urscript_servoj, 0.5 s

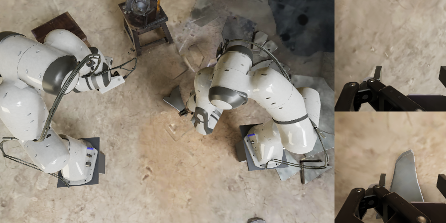R joints 66 52 -4 -141 9 204 27, 243 -128 92, 18 9 -98, -45 89 0, 80. L joints -51 21 21 -150 -38 167 -22, 378 320 239, -1 0 -100, -44 90 0, 89. Camera -174 28 1324, 32 -2 -95, -8 -100 -1
servoj([1.1493, 0.9137, -0.0783, -2.4662, 0.1587, 3.5521, 0.4736]) # right
rq_move(25) # right
servoj([-0.8896, 0.3751, 0.3688, -2.6152, -0.6649, 2.9190, -0.3761]) # left
rq_move(0) # left

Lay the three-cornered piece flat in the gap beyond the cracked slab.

servoj([1.1204, 1.0276, -0.0790, -2.3334, 0.1415, 3.5349, 0.4644]) # right
rq_move(23) # right
servoj([-0.8922, 0.3781, 0.3688, -2.6144, -0.6652, 2.9227, -0.3761]) # left
